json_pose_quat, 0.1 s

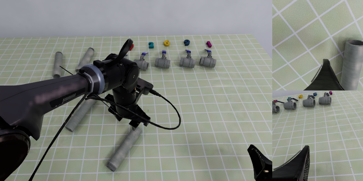R 163 -279 137, 94 4 -35, -1 -99 -15, 100. L 293 69 66, -2 1 -100, -59 -81 0, 50. Camera 32 38 551, 62 0 -78, -2 -100 -2
{"right": {"position": [0.163, -0.279, 0.137], "rotation": [0.057, -0.819, 0.047, -0.569], "gripper": 0.100}, "left": {"position": [0.293, 0.069, 0.066], "rotation": [0.005, -0.951, 0.310, 0.010], "gripper": 0.050}}

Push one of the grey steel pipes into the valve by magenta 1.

{"left": {"position": [0.244, 0.079, 0.067], "rotation": [0.001, -0.954, 0.299, 0.005]}}
